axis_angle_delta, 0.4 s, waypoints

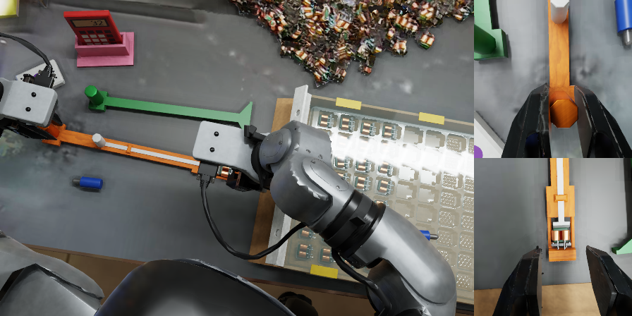R 228 89 45, -11 40 -91, 97 25 0, 35. L 156 350 32, 10 -47 -87, -97 -25 2, 18. Camera 100 17 724, 20 11 -97, 47 -88 0

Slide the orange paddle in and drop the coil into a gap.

right position: 0.2 -1.2 2.0; rotation: -0.30 0.81 0.51 0.1; gripper: 8.0
left position: 0.0 0.4 0.2; rotation: 0.23 -0.38 0.90 0.6; gripper: 0.0
